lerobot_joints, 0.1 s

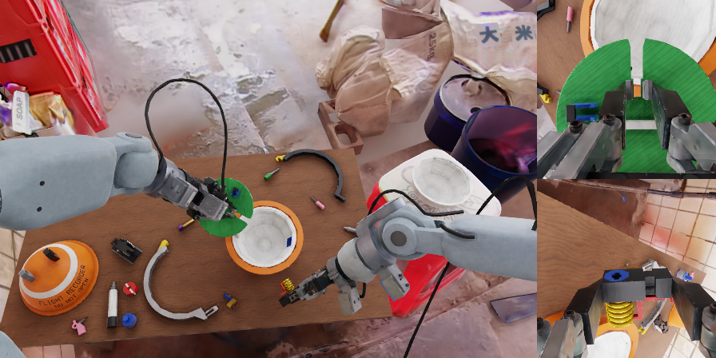R joints -137 -32 78 122 -54 36 3, 267 -30 576, -18 69 -71, -44 58 68, 53. L joints 108 64 -45 -101 -47 -26 23, 461 92 614, 6 -51 -86, -74 55 -38, 19. Camera 103 31 1381, 50 -4 -87, -8 -100 0
{"right_j1.pos": -137.4, "right_j2.pos": -31.8, "right_j3.pos": 78.1, "right_j4.pos": 121.7, "right_j5.pos": -54.1, "right_j6.pos": 36.4, "right_j7.pos": 3.5, "right_grip.pos": 52, "left_j1.pos": 108.4, "left_j2.pos": 64.2, "left_j3.pos": -44.8, "left_j4.pos": -101.3, "left_j5.pos": -47.0, "left_j6.pos": -26.1, "left_j7.pos": 22.9, "left_grip.pos": 18}

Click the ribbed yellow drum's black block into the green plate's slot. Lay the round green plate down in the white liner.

{"right_j1.pos": -135.6, "right_j2.pos": -32.3, "right_j3.pos": 76.5, "right_j4.pos": 114.6, "right_j5.pos": -60.2, "right_j6.pos": 40.5, "right_j7.pos": 17.7, "right_grip.pos": 12, "left_j1.pos": 107.2, "left_j2.pos": 65.6, "left_j3.pos": -46.9, "left_j4.pos": -103.4, "left_j5.pos": -43.8, "left_j6.pos": -26.5, "left_j7.pos": 21.0, "left_grip.pos": 0}
